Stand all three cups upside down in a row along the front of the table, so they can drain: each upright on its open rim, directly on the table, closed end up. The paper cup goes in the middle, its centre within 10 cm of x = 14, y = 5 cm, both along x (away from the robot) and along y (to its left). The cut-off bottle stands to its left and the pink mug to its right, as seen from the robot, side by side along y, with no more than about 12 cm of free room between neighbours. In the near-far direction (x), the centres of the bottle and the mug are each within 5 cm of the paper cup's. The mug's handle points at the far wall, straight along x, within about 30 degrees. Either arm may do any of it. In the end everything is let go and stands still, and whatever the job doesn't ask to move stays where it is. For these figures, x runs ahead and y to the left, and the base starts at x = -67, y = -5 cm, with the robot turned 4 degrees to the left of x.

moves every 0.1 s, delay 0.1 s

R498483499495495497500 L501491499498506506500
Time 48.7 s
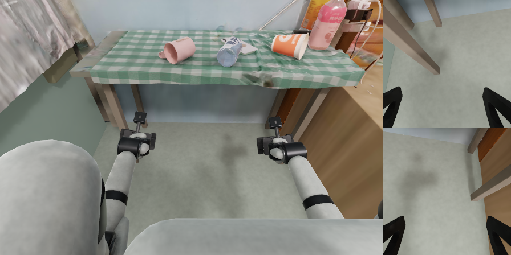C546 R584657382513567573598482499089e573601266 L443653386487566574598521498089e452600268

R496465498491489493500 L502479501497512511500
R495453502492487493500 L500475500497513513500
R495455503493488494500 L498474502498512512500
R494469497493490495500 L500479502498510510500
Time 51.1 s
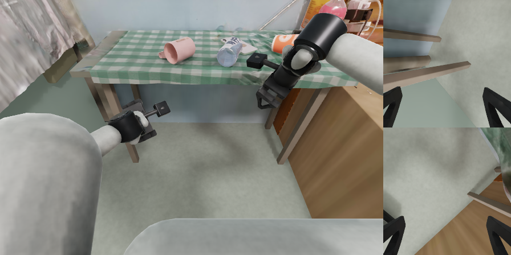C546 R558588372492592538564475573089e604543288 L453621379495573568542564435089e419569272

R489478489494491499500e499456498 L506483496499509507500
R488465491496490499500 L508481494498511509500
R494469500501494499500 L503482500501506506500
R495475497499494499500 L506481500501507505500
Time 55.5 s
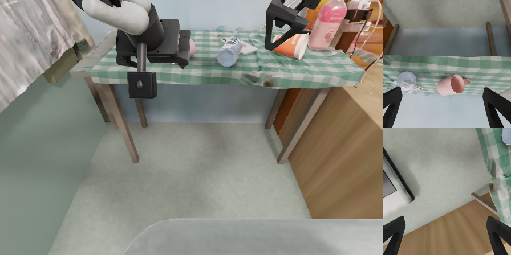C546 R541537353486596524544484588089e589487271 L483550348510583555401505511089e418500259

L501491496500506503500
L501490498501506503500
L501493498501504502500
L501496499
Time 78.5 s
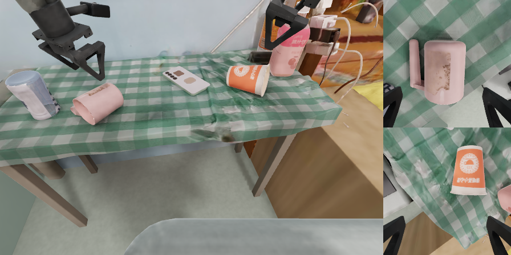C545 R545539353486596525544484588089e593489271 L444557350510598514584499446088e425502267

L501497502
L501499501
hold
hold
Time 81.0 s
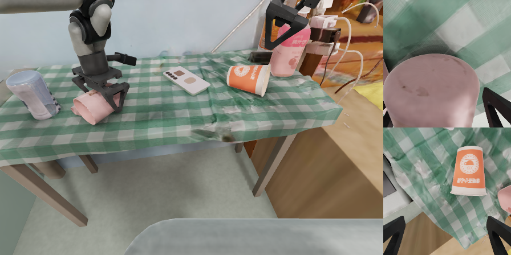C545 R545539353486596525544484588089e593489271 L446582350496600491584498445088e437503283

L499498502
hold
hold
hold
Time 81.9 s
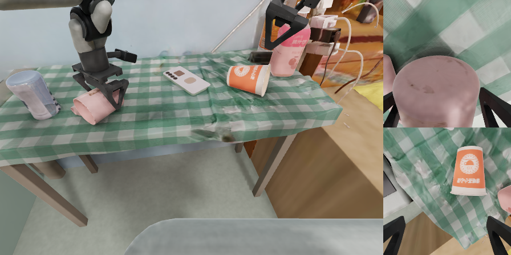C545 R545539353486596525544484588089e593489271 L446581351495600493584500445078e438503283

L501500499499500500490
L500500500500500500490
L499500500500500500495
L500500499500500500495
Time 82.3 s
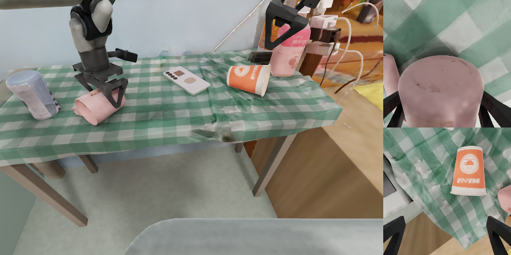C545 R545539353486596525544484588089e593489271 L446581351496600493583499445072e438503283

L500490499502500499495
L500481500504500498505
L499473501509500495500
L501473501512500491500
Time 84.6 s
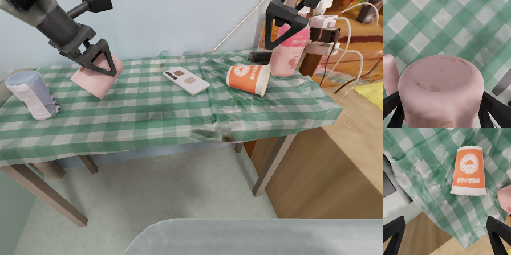C545 R545539353486596525544484588089e593489271 L453558354538588529574491433072e426497257

L520498501509505486500
L523499502510505486500
L523500502510504486500
L523503501510503486500
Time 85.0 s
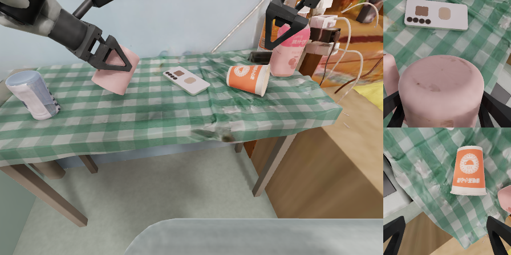C545 R545539353486596525544484588089e593489271 L464555356558573537564487424072e424499253

L524503502511503486500
L524505502511503486500
L523505502511503487500
L521507501510503487500
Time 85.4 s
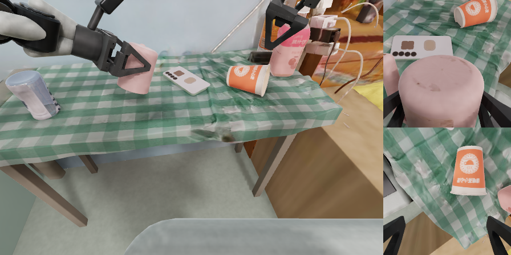C545 R545539353486596525544484588089e593489271 L476555357573553543556489418072e422502252

L519508502511502487500
L516511502511501487500
L515514501511502487500
L511517501511502487500
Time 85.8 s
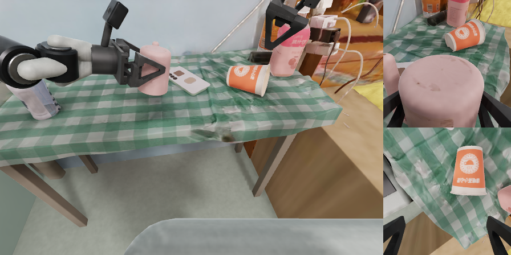C545 R545539353486596525544484588089e593489271 L484556358583529547551494414072e420507256

L509520500511502487500
L503523501507500491500
L499523501503499495500
L498518501502499497500e496516508
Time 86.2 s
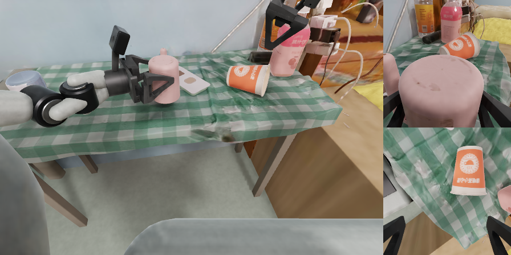C545 R545539353486596525544484588089e593489271 L488563357588509547547498412072e419515263

L497513502502499498500e496513505
L497509501
L498511499
L497509500
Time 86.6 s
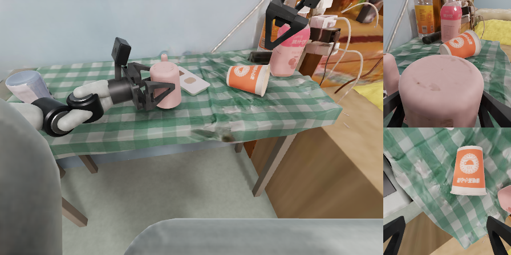C545 R545539353486596525544484588089e593489271 L488566358588505547547500412072e418519265

L498509501
L496512501
L497510501
L497507501
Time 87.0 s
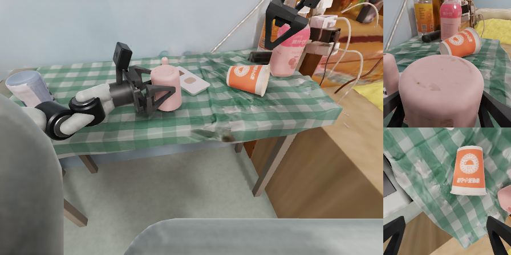C545 R545539353486596525544484588089e593489271 L489568358588505547547500412072e418520266

L497504501
L497503501
L497503501
L497503501
L498502500
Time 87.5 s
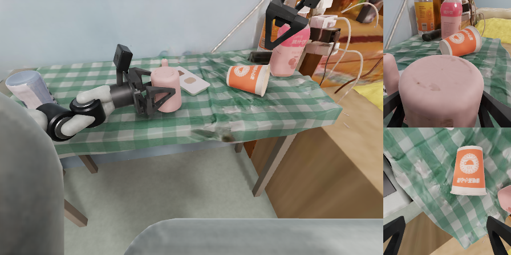C545 R545539353486596525544484588089e593489271 L488569358588505547547500412072e418521266

hold
hold
hold
hold
L499500500500500500518
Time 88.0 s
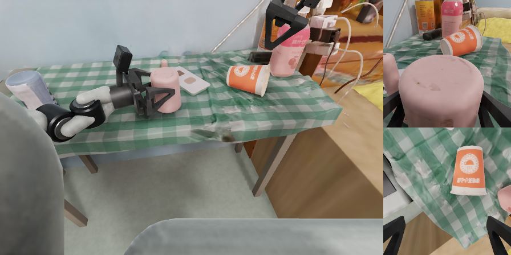C545 R545539353486596525544484588089e593489271 L488570358588506548548499412072e418521266

L499500500500500500518
L500500500500500500512
hold
hold
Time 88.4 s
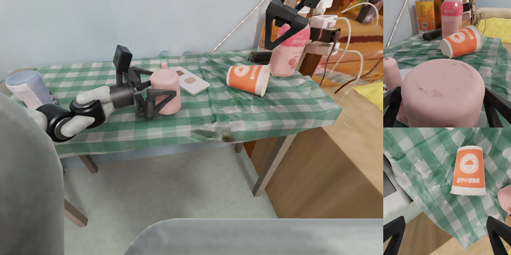C545 R545539353486596525544484588089e593489271 L488570358588505548548500412088e418521266

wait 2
R512500501503500500500 L490494495
R525500501505500500500 L481488489
R537501502505501500500 L473484485
R540501502504501500500 L473479485
R538501502504501500500 L474479485
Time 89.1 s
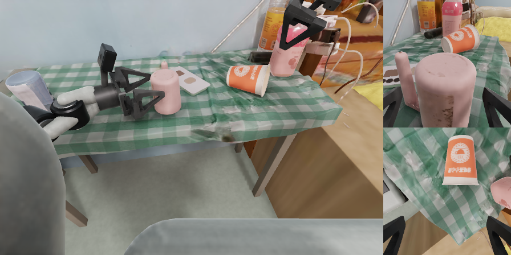C545 R554538354485594530544479587089e597490265 L480567354588507548548499412088e417517260

R537502500 L483479489501501504500
R537502500502500500500 L493477494502503508500
R538503500503500501500 L500475497503504511500
R525502500 L502482498502503507500
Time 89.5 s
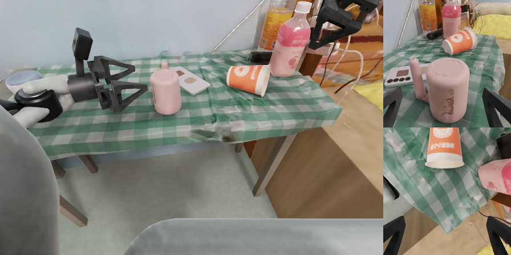C545 R569538355486592535545474586089e603491257 L473559351588512547547504412088e417511252

R525503499502500500500 L506484501502504507500
R529502500504499500500 L511485503501505509500
R539503500505501500500 L513481504502506511500
R526504499 L511484502502505507500
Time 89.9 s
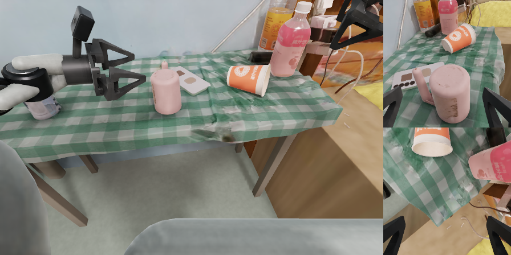C545 R580538355485590540544470584089e606493251 L474553352587521544542512410088e418508250

R508502499 L519487505502506508500
R500501501 L526487510502508512500
L524487509502507510500
L525485511503507509500
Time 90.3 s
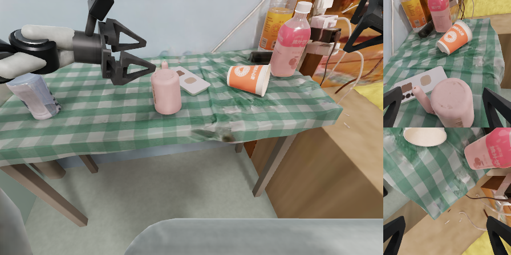C545 R585539354485590541546470583089e607494248 L482547355588531537532520407088e419506253

L526493514501508511500
L529493514501508510500
L533493513502509509500
L532495515502509509500e506506531
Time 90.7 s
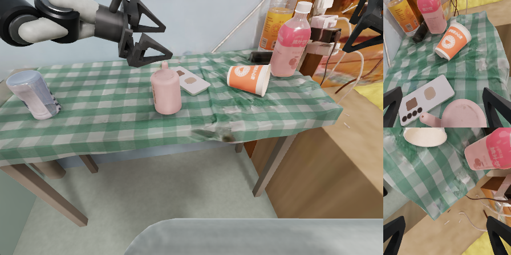C545 R585539355485590541546469583089e607494248 L491543360586542530520527406088e421506261

L533497515501509509500e508508533
L535503514500509509500
L533511514499509509500
L534506514501510508500
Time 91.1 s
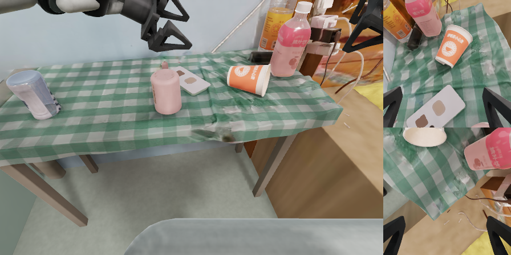C545 R585539355485590541546469583089e607494248 L503542367583552522505532405088e425508273

L535505514501511508500
L534510514500511509500
L532511512500511508500
L531514510500511507500
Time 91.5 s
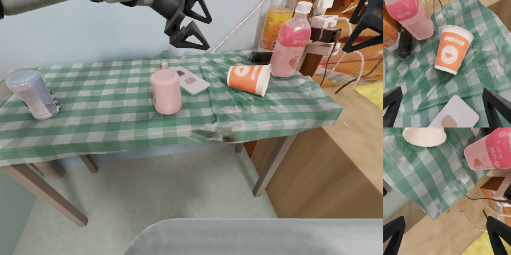C545 R585539355485590541546469583089e607494248 L516545373578562511487534407088e434511287

L527516509500511506500
L524518507500511505500
L516511503500507503500
L511509500500506502500
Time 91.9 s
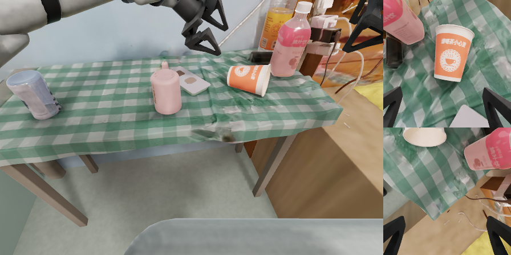C545 R585539355485590541546469583089e607494248 L525551377573568502472532410088e442515296

L508511500500506503500
L506512502500505503500
L508511499499505502500e506511508
L507507499499505501500e505510507
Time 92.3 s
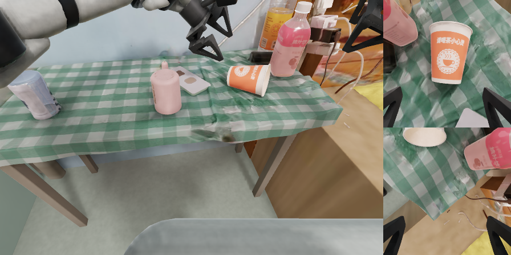C545 R585539355485590541546469583089e607494248 L527556377570571497465532412088e446517300

L505507500499504501500
L505508500500503501500
L505506499500503501500
L505505500500503501500
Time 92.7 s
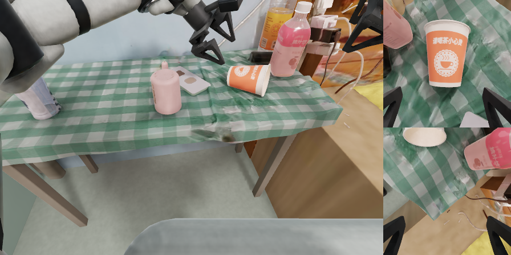C545 R585539355485590541546469583089e607494248 L528559378569572494460531414088e448520302

L503503500
L502501499
hold
hold
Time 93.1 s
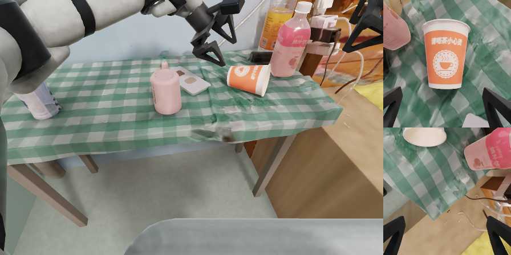C545 R585539355485590541546469583089e607494248 L529560378568573493458530414088e449521303

hold
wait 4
L509513499
L516526498
L520530497
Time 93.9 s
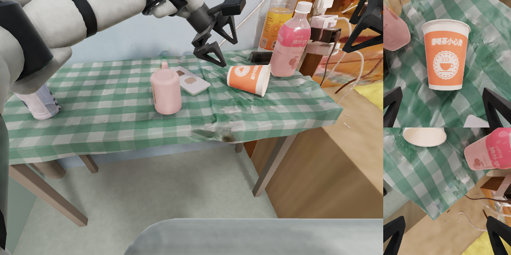C545 R585539355485590541546469583089e607494248 L531561378568573493458531415088e450522303

L518529497
L515522501
L512519502
L507511501
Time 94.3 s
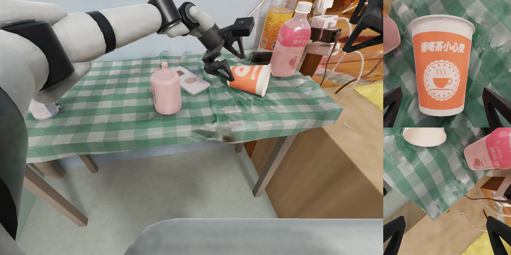C545 R585539355485590541546469583089e607494248 L537572377568572492458531415088e453526305

L506510500
L505510501
L506511500
L506511500
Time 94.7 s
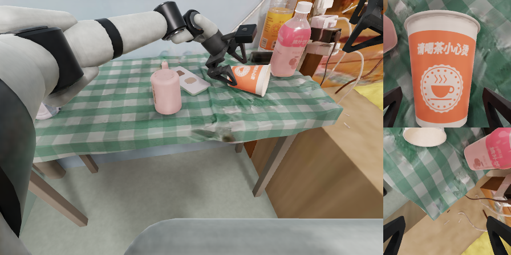C545 R585539355485590541546469583089e607494248 L540575377568572492458530415088e454528306

L504506501
L504505500
L504506500
L504508500
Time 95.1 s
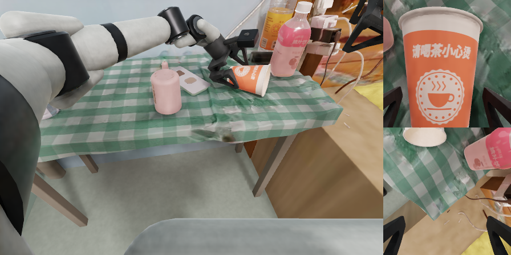C545 R585539355485590541546469583089e607494248 L541578377569572492458530415088e456530307

L504508500
L502505501
L501502500
hold
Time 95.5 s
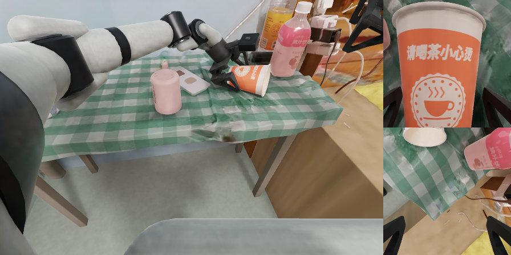C545 R585539355485590541546469583089e607494248 L542580377568572492458530415088e456531307

hold
L501501500500500500495
L501501500500500500495
L500501500500500500490
L500501500500500500490
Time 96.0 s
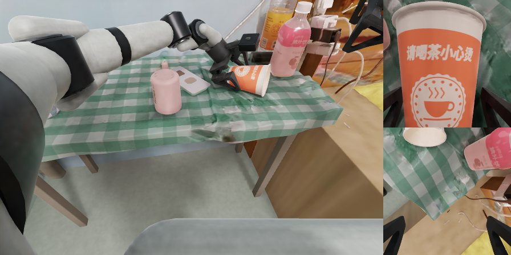C545 R585539355485590541546469583089e607494248 L542580377568572492458530415082e457531308

L500500501500500500490
L500500501500500500490
L500500500500500500490
L500500500500500500490
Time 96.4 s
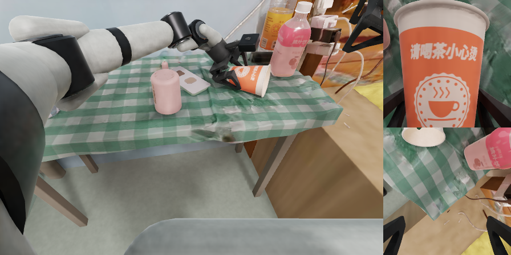C545 R585539355485590541546469583089e607494248 L542580378569572492458530415072e457531308

L500500500500500500495
L500500500500500500495
L500490500501500502495
L500481500502499504505
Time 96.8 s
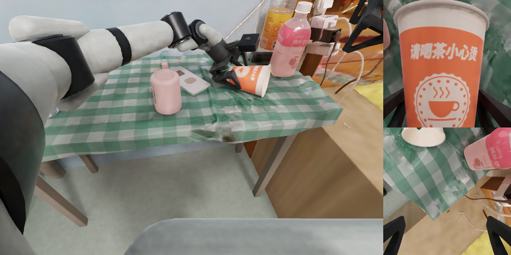C545 R585539355485590541546469583089e607494248 L542580378568572492458530415072e457530307

L499475501505497510500
L500471500507496513500
L500469501508495514500
L499471502508494514500
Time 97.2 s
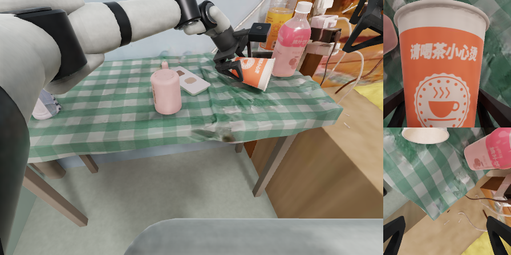C545 R585539355485590541546469583089e607494248 L543572377558581499457530415072e458522306

L499482501505497509500
L501492500502499503500
hold
L500503498
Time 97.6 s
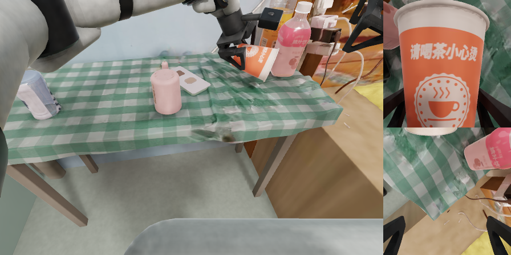C545 R585539355485590541546469583089e607494248 L542565379550586507458531415072e460514304

L500502498
hold
hold
hold
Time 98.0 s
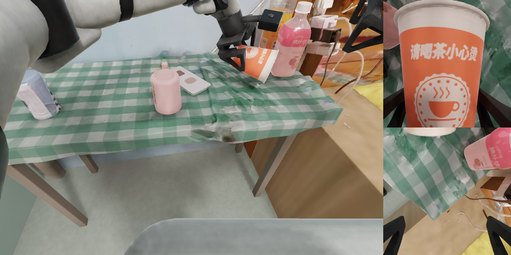C545 R585539355485590541546469583089e607494248 L542566378549587507458531415072e460514304

L497477499505502504500
L494453499511504508500
L486440499516505511500
L480439499517505512500
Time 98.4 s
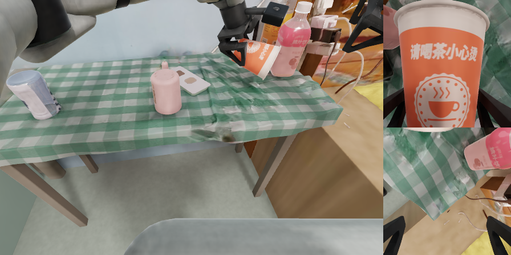C545 R585539355485590541546469583089e607494248 L541557377543589512452534419072e459509301

L468454496515505513500
L463462493515505513500
L460475492512504512500
L461480493510504510500e477489477
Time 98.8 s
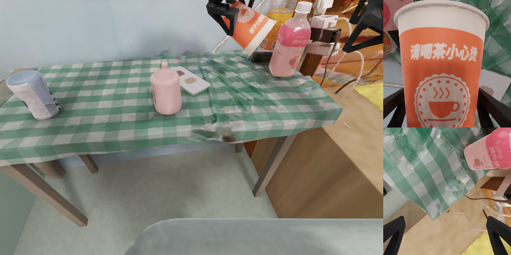C545 R585539355485590541546469583089e607494248 L529539375529591529441541431072e454497292

L464483493510504509500e478492478
L464486492509503509500
L463487492509503509500
L463488492509504509500
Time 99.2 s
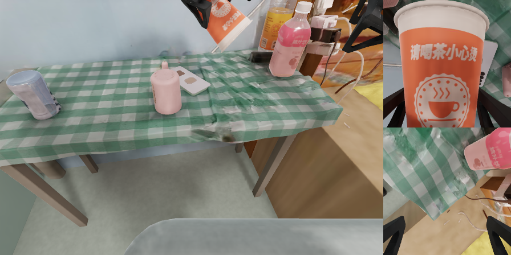C545 R585539355485590541546469583089e607494248 L514535372519590539432540439072e446494283

L475492495506502505500
L475493495506502505500
L470494493507503507500
L464494490507503509500
